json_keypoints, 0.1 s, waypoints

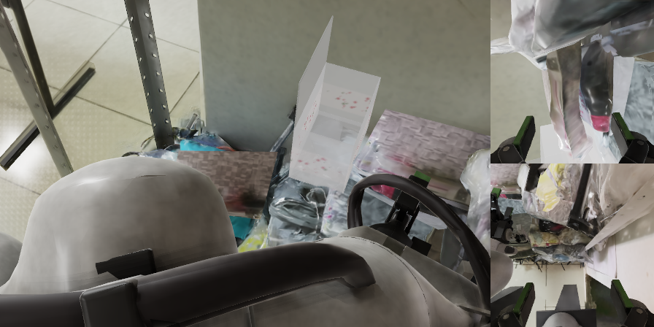R 243 -333 649, 48 0 -88, 0 -100 0, 90. L 506 -96 369, 96 -14 -25, -25 3 -97, 90. Camera -47 -52 1099, 56 24 -79, 39 -92 0
{"right": {"points": [185.6, -333.1, 753.9, 243.1, -278.1, 648.5, 243.6, -388.6, 648.9]}, "left": {"points": [391.5, -78.9, 398.5, 492.9, -94.1, 315.2, 520.1, -97.8, 422.1]}}

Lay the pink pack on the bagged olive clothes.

{"right": {"points": [185.6, -333.1, 753.9, 243.1, -278.1, 648.4, 243.6, -388.6, 648.9]}, "left": {"points": [418.6, -77.3, 400.4, 519.9, -92.7, 316.9, 547.2, -96.8, 424.1]}}
